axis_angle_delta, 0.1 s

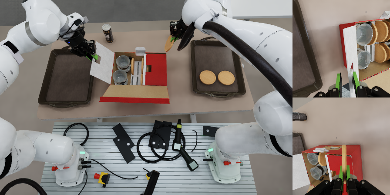R 492 -162 241, 10 40 -91, -17 -89 -42, 8. L 418 238 220, -10 -39 -92, -7 -92 39, 25. Camera -151 -9 959, 42 0 -91, -4 -100 -1

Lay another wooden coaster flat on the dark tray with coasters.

right position: 0.5 -3.2 -0.7; rotation: 0.94 -0.24 -0.24 4.1; gripper: 0.0
left position: 0.0 0.0 0.0; rotation: -0.67 -0.56 -0.49 0.1; gripper: 2.5
